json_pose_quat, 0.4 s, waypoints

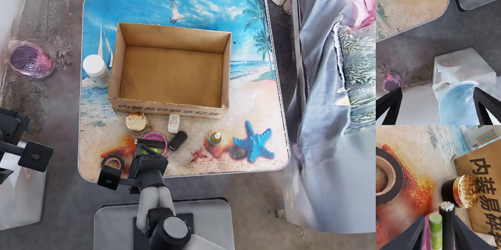R 328 40 48, 75 28 -60, 66 -36 65, 32. L 327 266 176, 0 0 -100, -94 35 0, 80. Camera 222 -35 737, 24 -7 -97, -7 -100 5
{"right": {"position": [0.328, 0.040, 0.048], "rotation": [0.131, 0.706, 0.549, 0.428], "gripper": 0.032}, "left": {"position": [0.327, 0.266, 0.176], "rotation": [0.003, 0.572, -0.820, 0.001], "gripper": 0.080}}

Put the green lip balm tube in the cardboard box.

{"right": {"position": [0.328, 0.041, 0.044], "rotation": [0.134, 0.703, 0.555, 0.423], "gripper": 0.005}}
